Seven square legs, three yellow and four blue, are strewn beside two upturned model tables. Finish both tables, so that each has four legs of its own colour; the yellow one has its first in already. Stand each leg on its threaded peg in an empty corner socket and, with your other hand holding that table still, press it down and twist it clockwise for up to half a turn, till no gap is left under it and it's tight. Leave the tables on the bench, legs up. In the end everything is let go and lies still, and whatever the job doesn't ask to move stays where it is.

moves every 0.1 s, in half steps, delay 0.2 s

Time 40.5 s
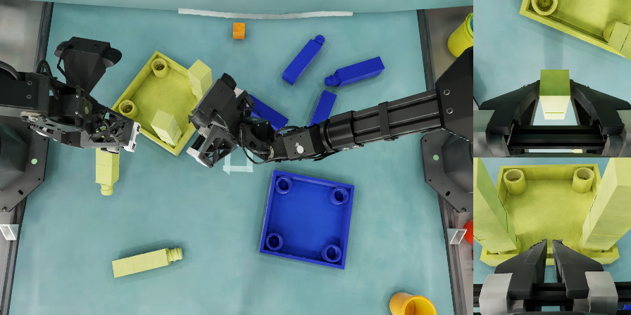C577 R481657305430555546555501583005 L446642292504599510598498480030

R515526495499500494500 L522444572546502489490
R515526495498498492500 L517446576547502488490
R516526497498498492500 L512452574547502488490
R515524495499498494500 L510456566544504490490
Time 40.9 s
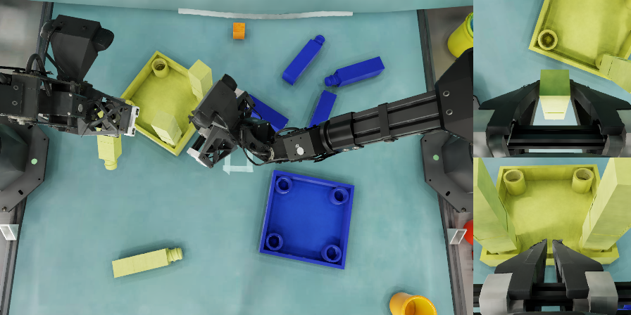C577 R481657305430554546555501583005 L447635303508594534598500479030

R514524497499498494500 L504466554534504492490
R514524497499500494500 L501478547529502495490
R513524496498500492500 L502486539526500494490
R513522496498500492500 L502490535522500496490
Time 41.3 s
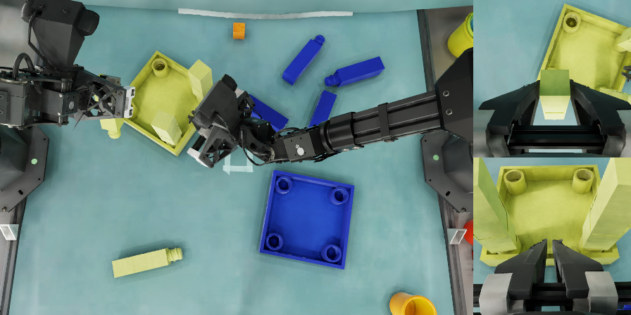C577 R481657305430554546555501583005 L447631311511585551598500478030

R513524496499500494500 L505490529520502495490
R512522496 L506490522514502497490
R512522496499498494500 L507494519514502497490
R512524496499500494500 L505498520514502497490
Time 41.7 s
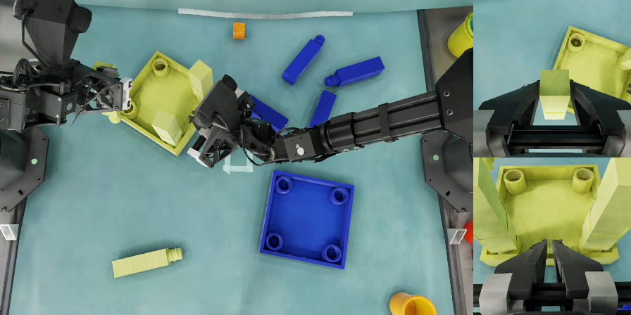C577 R481657305430554546555500583005 L447630315513580559598501478030

R513524496499498494500 L506500522514502497490
R512524496499500494500 L507500519514500497490
R512522496497500495500 L507498514510500497490
R513524496499500494500 L506498508506502499490
